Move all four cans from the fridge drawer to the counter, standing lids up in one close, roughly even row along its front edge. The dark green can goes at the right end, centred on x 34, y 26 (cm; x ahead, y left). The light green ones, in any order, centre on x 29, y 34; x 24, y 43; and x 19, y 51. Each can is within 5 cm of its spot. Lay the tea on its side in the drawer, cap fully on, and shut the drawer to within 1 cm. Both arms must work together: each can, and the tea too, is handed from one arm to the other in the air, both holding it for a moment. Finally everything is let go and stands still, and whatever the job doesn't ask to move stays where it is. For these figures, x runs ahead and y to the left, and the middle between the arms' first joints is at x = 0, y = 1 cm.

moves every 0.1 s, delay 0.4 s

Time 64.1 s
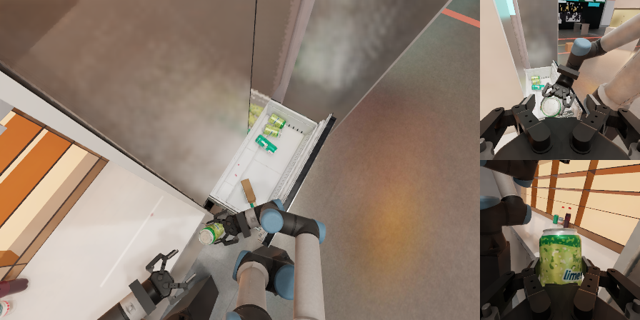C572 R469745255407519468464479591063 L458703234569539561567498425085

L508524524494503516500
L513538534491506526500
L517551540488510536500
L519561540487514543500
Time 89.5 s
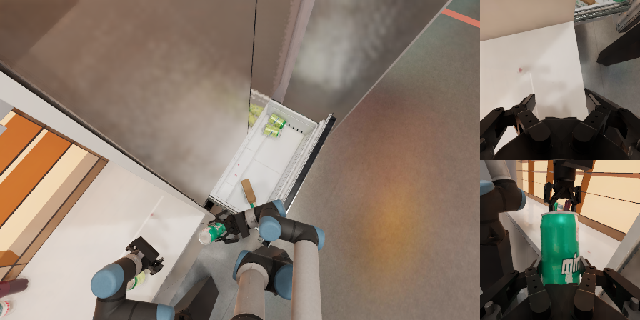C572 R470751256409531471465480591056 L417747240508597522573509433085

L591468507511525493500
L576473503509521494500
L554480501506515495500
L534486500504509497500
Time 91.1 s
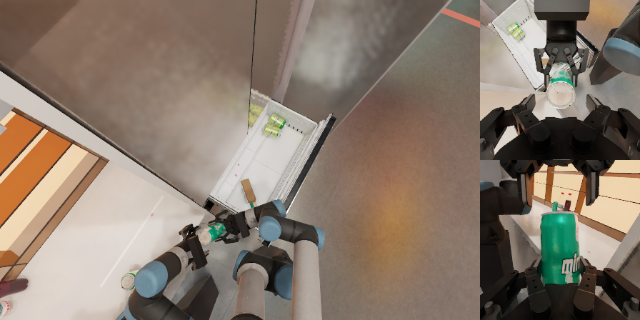C572 R470751256409531471464480591056 L466731250532589533536521409085

L512533512499501499500
L516545515
L514541513
L510531508
L505520503
L503512500
L502508499
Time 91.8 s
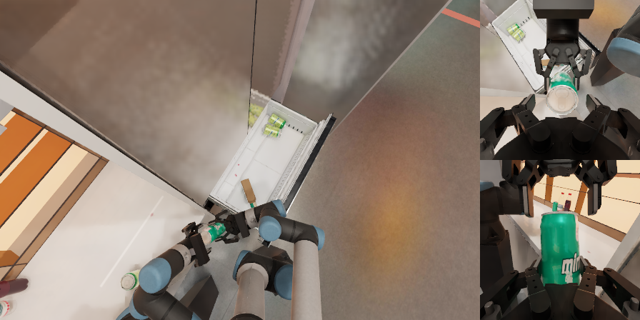C572 R470751256409531471464480591056 L468735253533588533536521409085

L501506498
L501505498
L500504498
L500502499
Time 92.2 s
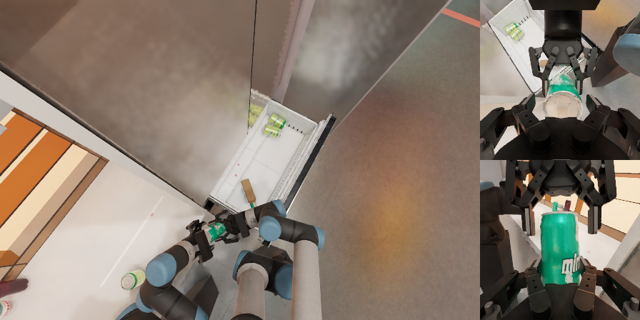C572 R470751256409531471464480591056 L470740254533588533536520409085

hold
hold
hold
hold
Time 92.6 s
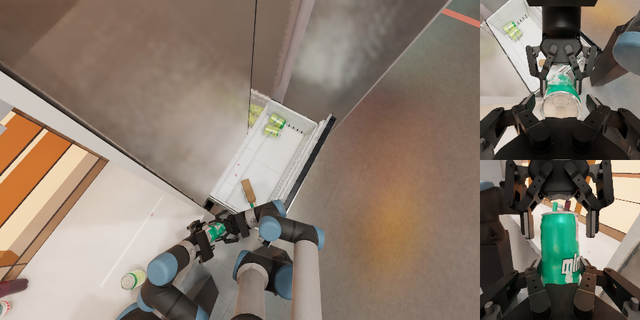C572 R470751256409531471464480591056 L470742254533589532536520409085

L500499500500500500460
L500499500500500500460
L500498500500500500460
hold
L500498501500500500468
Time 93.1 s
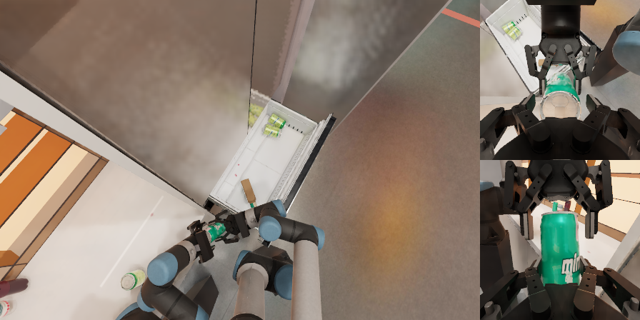C572 R470751256409531471464480591056 L470742254533589532536520409085

L500498501500500500481
L499498501500500500485
L499498501500500500485
L499498502500500500485
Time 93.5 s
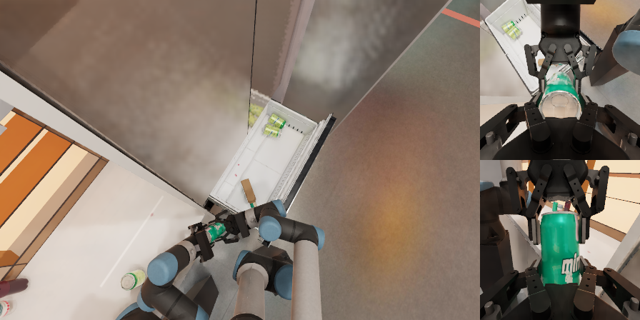C572 R470751256409531471464480591056 L470742254533589532536519409058

L499498502
L499498502
L499498502
L499498502
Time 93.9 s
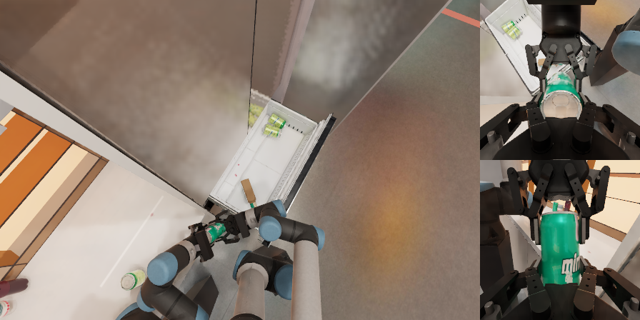C572 R470751256409531471464481591056 L470742254533589531535519408056

L499498502
L499499502
L499499502
L499499502
R499500501501500500521 L499498501
R500500501501500500521 L499498501
R500500501501500500521 L499499501
R501500501501500500521 L499499501
R504498502501500500517 L499499501
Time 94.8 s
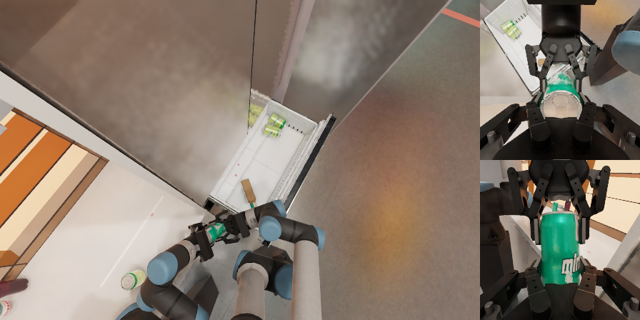C572 R470751256409531471465481592056 L470742254533589531535519408056

R508497503
R510496504
R512496504
R512496504
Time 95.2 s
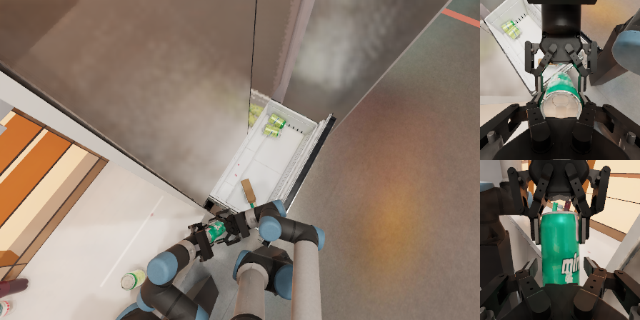C572 R470751256409531471465481591076 L469742254533589531535519408056

R512497504
R511497504
R510497503
R509492503
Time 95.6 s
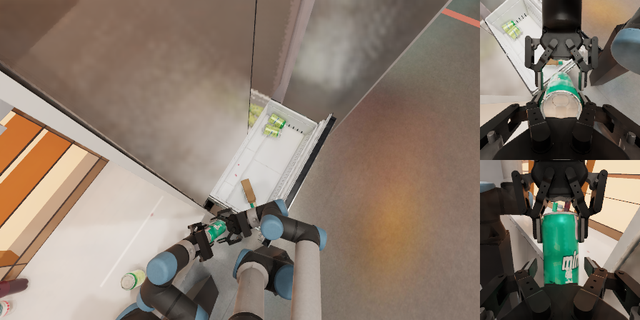C572 R472750257409531472465480591077 L469742254533589531536519409056

R509488503
R510483503
R508486502
R506490502
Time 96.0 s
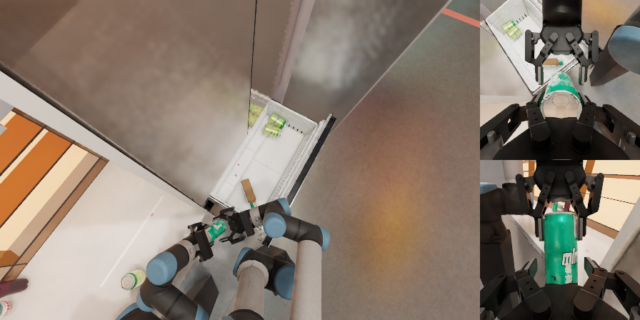C572 R475749258409531472465480591077 L469742254533589532536519409056

R503494501
R502497501
hold
hold
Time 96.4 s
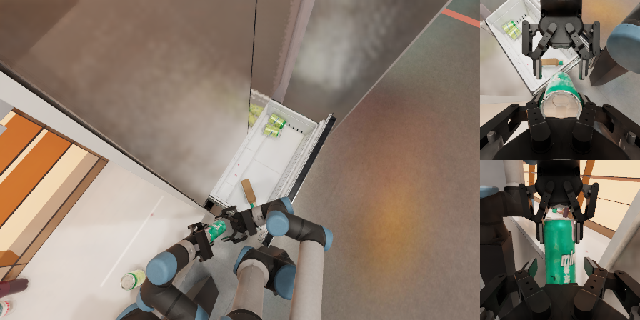C572 R477746258409531472465480591077 L469742254533589532536519409056

hold
hold
L491502501499497500490
L466506503495488503490
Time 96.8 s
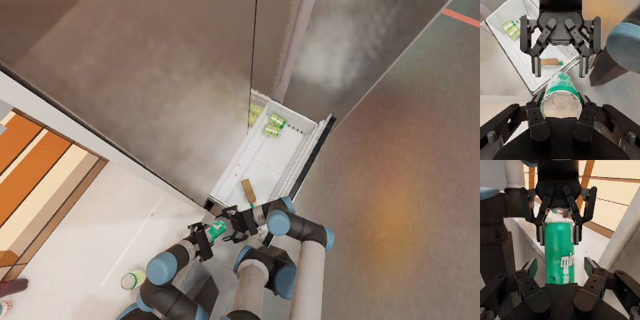C572 R477745259409531472465480591077 L469742254533589532536519409056

L429513502489476505490
L389519495482463508490
L356523481476451510490
L379518480480458508490
L369517463477453508490
L369515446476451507490
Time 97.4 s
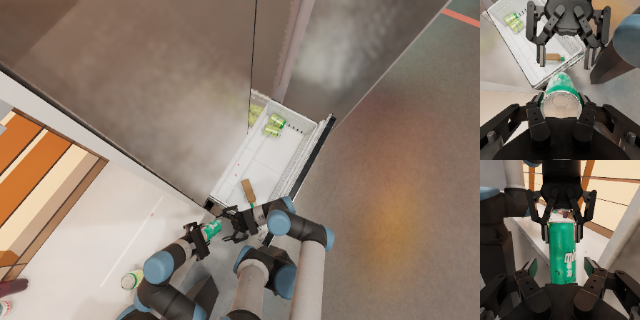C572 R477745259409531472465480591077 L462743255529591531543517411056

L397511452481461505490
L400510441480459505490
L413507438481463504490
L430505445484468503490
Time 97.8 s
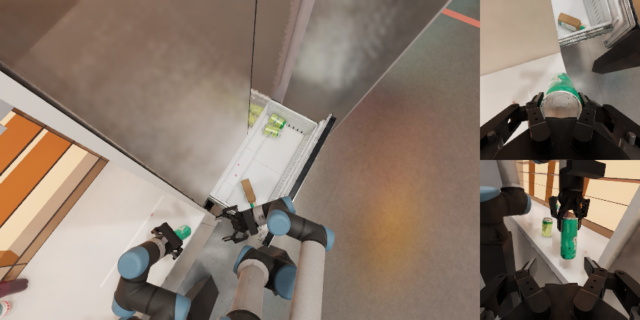C572 R477745259409531472465480591077 L431748250512597521572506431056

L451503458489477502490
L471501473493486501490
L485500485496492501490
L493500493498496500490
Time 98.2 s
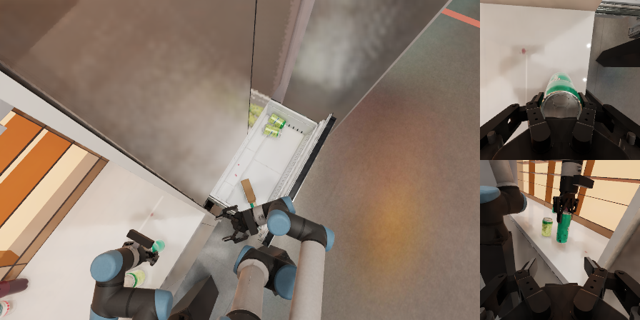C572 R477745259409531472465480591077 L406751237502600507591501459056

L496500496
L498500498
hold
hold
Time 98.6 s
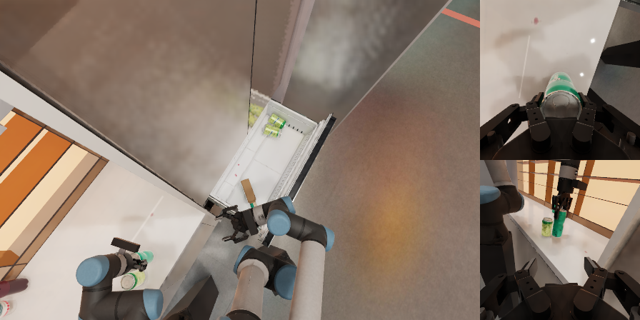C572 R477745259409531472465480591077 L397751229501600500596499472056

hold
hold
hold
L501512501
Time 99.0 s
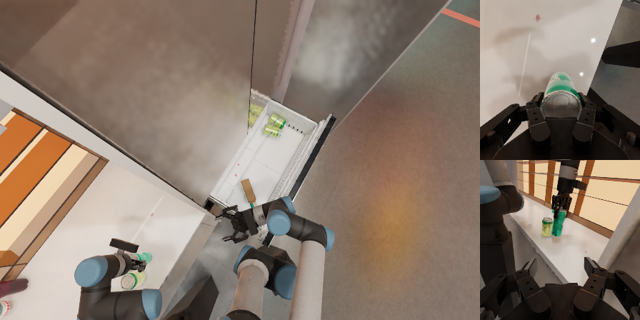C572 R477745259409531472465480591077 L396751228501600499597499474056

L501534501
L501545500
L501540499
L501530499
L501518498
L501510499
L501506499
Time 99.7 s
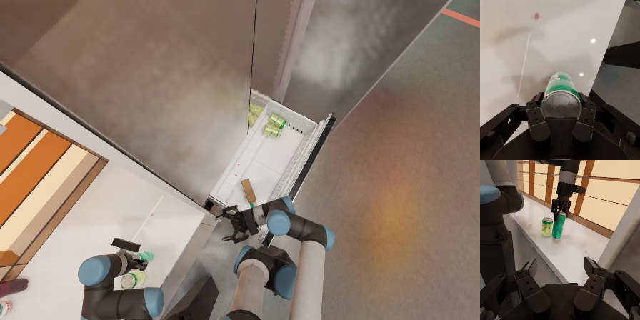C572 R477745259409531472465480591077 L396756229501600499597499474056

L501504499
L500503499
L500502499
hold
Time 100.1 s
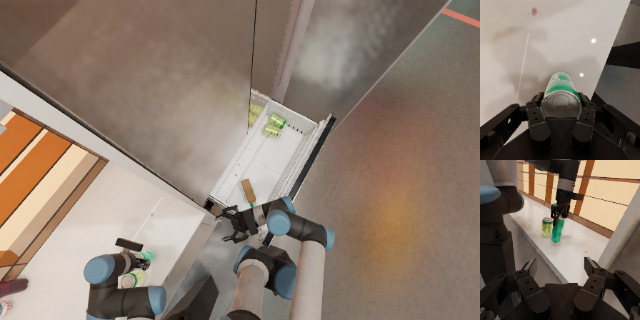C572 R477745259409531472465480591077 L396761229501600499597499474056

hold
hold
hold
R501501501501499500500
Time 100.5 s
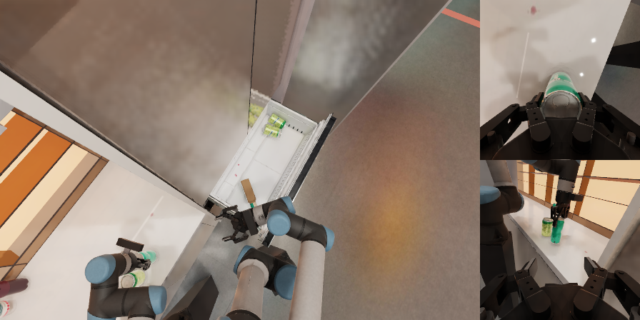C572 R477745259409531472465480591077 L396762229501600499597499474056

R504502504504497500500
R509505510508495499500
R515509518514491497500
R522514528520487496500
R529519538525483494500
R536525548531479493500
R543532559535475492500
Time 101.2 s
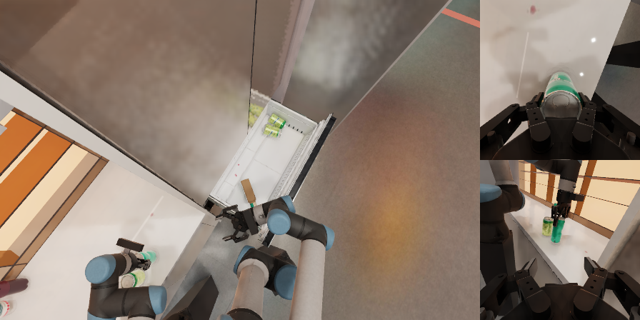C572 R478746259410532471463478590077 L396762228501600499597499474056

R549538571539471491500
R554545583542468489500
R558551594544464488500
R561558606546462487500
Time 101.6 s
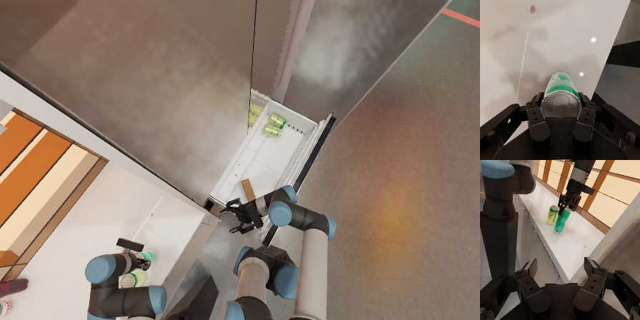C572 R484750267415541466451463579077 L396762228501600499597499474056

R548546585536470490500
R549549593536468489500
R551553601536466487500
R555561616539461484500
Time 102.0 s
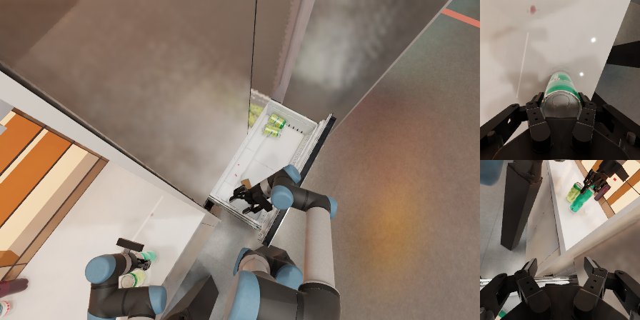C572 R497760285429560463430447548077 L396762228501600499597499474056

R544549595531469487500
R545553603532467485500
R544556610533465484500
R535544588526472487500
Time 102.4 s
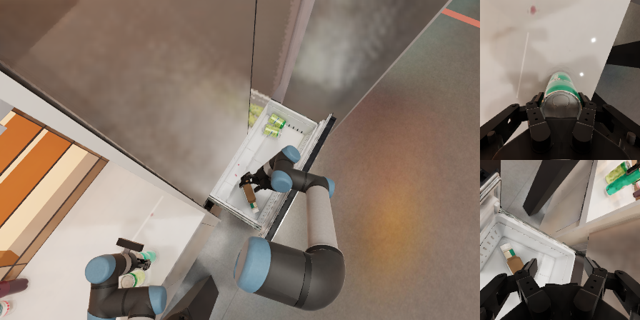C572 R509773308445577468417445509077 L396762228501600499597499474056

R536549598528469484500
R536552605528468482500
R537556614530465479500
R529545592524472483500
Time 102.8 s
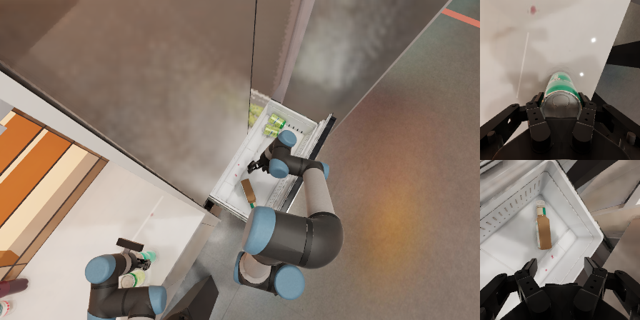C572 R520786333463590478414458471077 L396762228501600499597499474056

R527545592524472481500
R525544590523472480500
R524545592524471478500
R522545591523472477500
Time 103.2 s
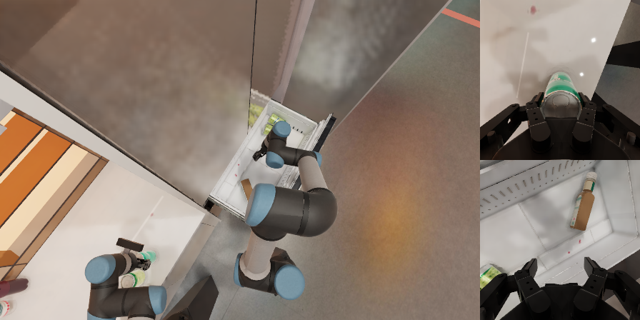C572 R529799357481598493422480441077 L396762228501600499597499474056

R519542585522474477500
R515538575520477478500
R512533563517480480500
R509527551514483482500
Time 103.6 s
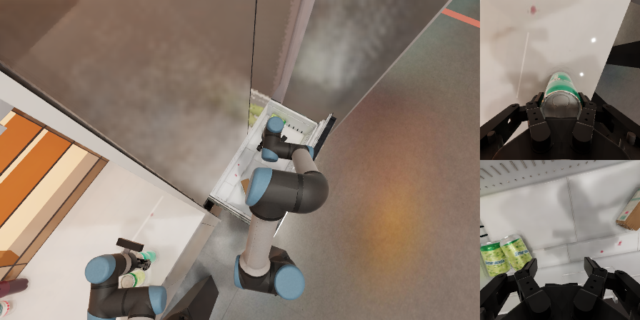C572 R535810378496599510437505423077 L396762228501600499597499474056

R507521540511487486500
R505515528508491489500
R503509518505494493500
R502505511503497496500
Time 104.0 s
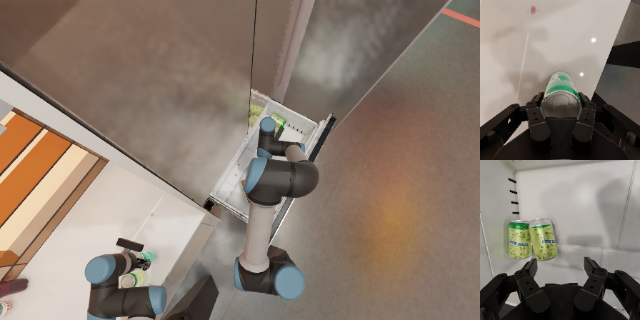C572 R539820397510596527456529415077 L396762228501600499597499474056

R501502507502498498500
R500501504
R500500503
R500500502
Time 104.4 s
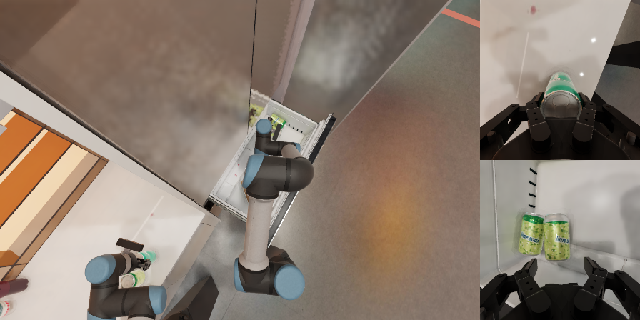C572 R540824404517592535467539414077 L396762228501600499597499474056

hold
hold
hold
hold
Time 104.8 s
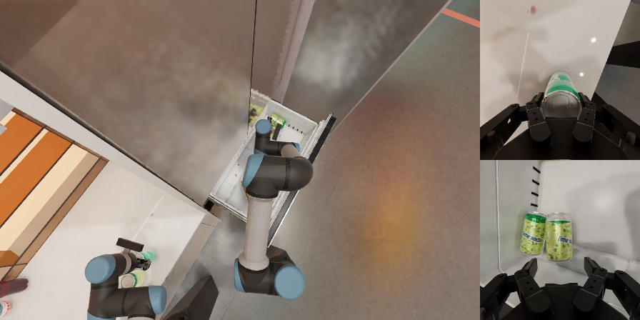C572 R540824405518591536469540414077 L396762228501600499597499474056

hold
R503512506501501499500
R508538520505501498500
R514564530509502497500
R515571531510502497500
R513558523509502497500
R509539514506502498500
R506522507503501499500
